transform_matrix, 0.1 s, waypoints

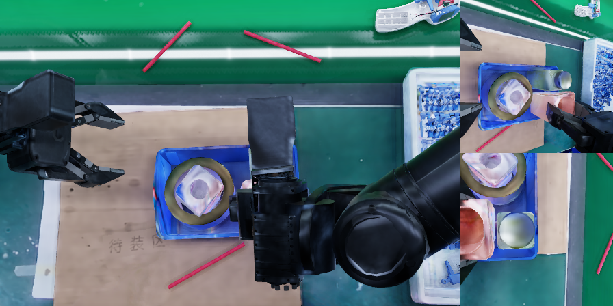R 271 -14 122, 27 2 -96, 5 -100 -1, 59. L 330 182 178, 4 -65 -76, -100 -5 0, 58. Camera 157 4 844, 24 5 -97, 1 -100 -4
right matrix: 0.963 0.046 0.266 0.271 0.043 -0.999 0.019 -0.014 0.267 -0.007 -0.964 0.122; gripper: 0.059
left matrix: 0.036 -0.999 0.035 0.330 -0.760 -0.050 -0.648 0.182 0.649 -0.003 -0.761 0.178; gripper: 0.058

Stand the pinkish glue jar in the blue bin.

right matrix: 0.965 0.047 0.257 0.270 0.047 -0.999 0.007 -0.016 0.257 0.006 -0.966 0.106; gripper: 0.047
left matrix: 0.036 -0.999 0.031 0.330 -0.763 -0.047 -0.645 0.181 0.646 0.000 -0.763 0.177
